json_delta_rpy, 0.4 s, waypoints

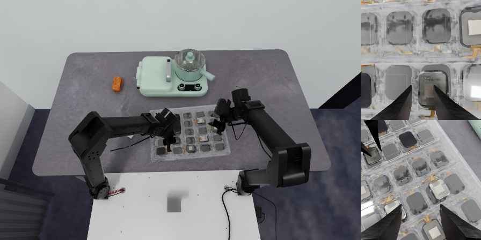R 283 -178 126, 25 57 -79, 92 -40 0, 43. L 244 -4 25, 13 -40 -91, -99 -8 -11, 24. Camera -145 -11 916, 48 -3 -88, -3 -100 2

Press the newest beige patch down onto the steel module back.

{"left": {"position": {"x": 3.0, "y": -0.4, "z": 33.0}, "rotation": {"roll": 0.0, "pitch": -0.4, "yaw": 0.0}, "grip": 0.27}}
